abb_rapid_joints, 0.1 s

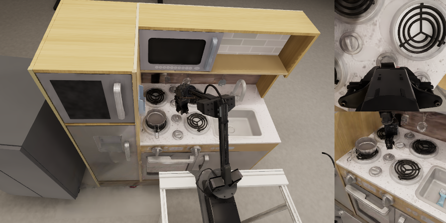R joints 15 36 1 -7 51 80, 379 80 152, 5 -9 -99, -88 -47 0, 30. Camera -194 257 940, 58 -11 -81, -9 -99 8
MoveAbsJ [14.7,35.9,0.8,-7.0,51.3,80.0], vmax, fine, tool0;
g_MoveTo 30.4;

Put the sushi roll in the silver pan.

MoveAbsJ [22.6,37.9,-4.7,-2.2,56.1,86.8], vmax, fine, tool0;
g_MoveTo 0.0;
